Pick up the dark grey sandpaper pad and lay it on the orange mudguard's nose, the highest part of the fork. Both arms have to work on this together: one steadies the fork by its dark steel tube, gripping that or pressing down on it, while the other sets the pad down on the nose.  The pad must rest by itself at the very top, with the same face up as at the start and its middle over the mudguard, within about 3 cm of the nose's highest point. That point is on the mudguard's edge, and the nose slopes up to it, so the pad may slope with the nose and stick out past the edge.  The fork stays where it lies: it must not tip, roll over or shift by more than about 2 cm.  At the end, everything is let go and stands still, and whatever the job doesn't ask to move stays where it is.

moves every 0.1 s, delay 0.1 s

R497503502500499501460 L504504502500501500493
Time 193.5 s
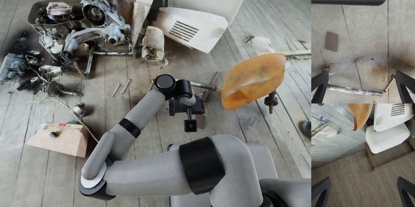C566 R637573304498562579413461529089e673600210 L529652306503600496400503496089e470594247

R494506504500497502460 L505508506501501501493
R492508506500496503460 L507511507501501501495e505504508
R493509506499496504479e499509507 L505510509e504498510
R492509505499496503495e499510508 L506508511503500501500
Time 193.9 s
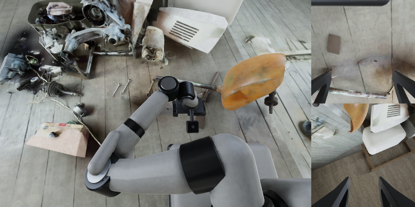C566 R635576306492562578413457525033e673601211 L533656306503600494400503499082e471597249

R492505504501496502500 L506508512503500501500
R493506504501496502500 L507510511e506502510
R492509505500496503500 L506511508501501501500e505497511
R491509505499496503500 L506508511
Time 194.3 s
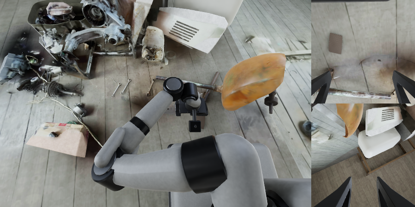C566 R632578308487561578414454521033e672603213 L536661307503600495400503501082e474598252

R492509505499496503500 L506508513503500500500
R492509505500496503500 L506510510e506500510
R491509505500496503500 L507512507501501501500e505496511
R491509505499495503500 L506509510501501501500
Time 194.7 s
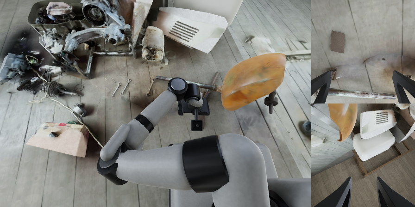C566 R629580310480560578415451517033e673603213 L540665309503600496400503503082e476600255

R492509505499496503500 L506507513503500500500
R492509504499496502500 L506509510502501500500
R490510504499495502500 L507511508e507501509
R490510505499495503500 L506513507501501501500e507499510
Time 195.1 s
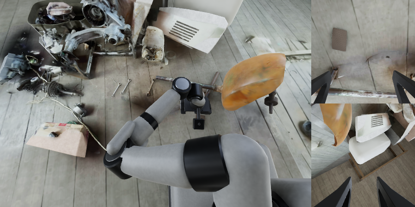C566 R627582313474559577416447513033e673604213 L543669313503600498400503504082e479602258

R490510504500495503500 L507510509
R490510504500495502500 L506509513502500500500
R490510504499495502500 L506511510502500500500
R491510504499495503500 L507511508502501500500
